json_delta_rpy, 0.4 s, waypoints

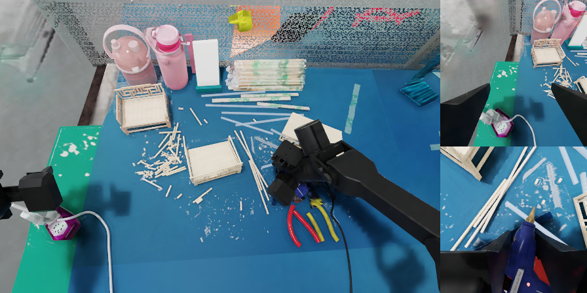R 390 -163 24, 25 31 -92, 76 -65 -1, 28. L 350 368 258, 73 2 -69, 3 -100 0, 86. Camera 200 19 720, 37 -2 -93, -6 -100 0

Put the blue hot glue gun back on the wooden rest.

{"right": {"position": {"x": 0.2, "y": 0.7, "z": 32.1}, "grip": 0.00}, "left": {"position": {"x": -0.1, "y": -0.2, "z": -0.1}}}
